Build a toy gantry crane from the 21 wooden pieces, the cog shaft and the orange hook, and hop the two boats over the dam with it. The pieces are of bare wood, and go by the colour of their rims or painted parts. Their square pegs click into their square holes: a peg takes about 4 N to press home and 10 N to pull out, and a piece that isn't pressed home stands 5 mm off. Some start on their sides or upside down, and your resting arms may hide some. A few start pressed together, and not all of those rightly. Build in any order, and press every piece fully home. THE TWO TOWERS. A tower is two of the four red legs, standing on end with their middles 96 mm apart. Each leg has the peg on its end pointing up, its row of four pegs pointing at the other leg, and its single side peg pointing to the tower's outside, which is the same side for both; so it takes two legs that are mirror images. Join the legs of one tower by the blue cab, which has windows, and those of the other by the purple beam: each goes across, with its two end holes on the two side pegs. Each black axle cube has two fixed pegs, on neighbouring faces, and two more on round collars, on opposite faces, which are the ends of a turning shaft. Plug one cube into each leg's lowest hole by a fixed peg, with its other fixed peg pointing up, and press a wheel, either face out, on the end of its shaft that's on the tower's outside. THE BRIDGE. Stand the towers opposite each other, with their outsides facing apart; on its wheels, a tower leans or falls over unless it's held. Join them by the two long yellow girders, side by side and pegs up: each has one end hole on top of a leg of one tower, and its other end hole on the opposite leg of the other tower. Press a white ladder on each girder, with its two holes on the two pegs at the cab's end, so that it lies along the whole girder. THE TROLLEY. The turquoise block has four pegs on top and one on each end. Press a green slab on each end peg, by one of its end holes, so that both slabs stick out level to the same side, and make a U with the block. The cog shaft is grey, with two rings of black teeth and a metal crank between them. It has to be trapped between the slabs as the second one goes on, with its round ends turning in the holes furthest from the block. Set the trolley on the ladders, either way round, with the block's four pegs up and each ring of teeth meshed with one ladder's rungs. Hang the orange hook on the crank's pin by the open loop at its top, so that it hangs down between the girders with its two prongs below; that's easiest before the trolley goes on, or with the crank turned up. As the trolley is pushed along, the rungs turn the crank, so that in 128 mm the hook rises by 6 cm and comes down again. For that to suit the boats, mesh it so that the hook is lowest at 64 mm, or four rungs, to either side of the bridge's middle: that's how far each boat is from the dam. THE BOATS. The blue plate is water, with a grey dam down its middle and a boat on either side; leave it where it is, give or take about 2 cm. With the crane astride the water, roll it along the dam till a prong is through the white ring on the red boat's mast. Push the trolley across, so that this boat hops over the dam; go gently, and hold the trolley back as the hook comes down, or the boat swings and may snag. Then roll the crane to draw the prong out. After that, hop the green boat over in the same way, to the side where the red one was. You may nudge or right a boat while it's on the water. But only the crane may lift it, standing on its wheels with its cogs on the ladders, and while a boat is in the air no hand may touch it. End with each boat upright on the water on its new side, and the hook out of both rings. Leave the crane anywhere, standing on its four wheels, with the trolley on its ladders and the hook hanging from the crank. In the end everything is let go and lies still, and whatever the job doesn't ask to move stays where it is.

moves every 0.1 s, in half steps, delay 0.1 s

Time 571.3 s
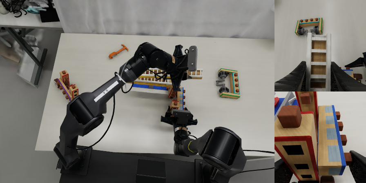C567 R553721322508548587599501490074 L554661333570571510491523403031

L475556475486498516490
L469560479486498516490
L467556480486500516490
L478528486493500509490
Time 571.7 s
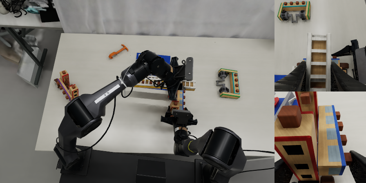C567 R553721322508548587599501490074 L549675328560580503489512401031

L476526485493500507490
L472530483491500509490
L472534481491500509490
L476528485493500507490
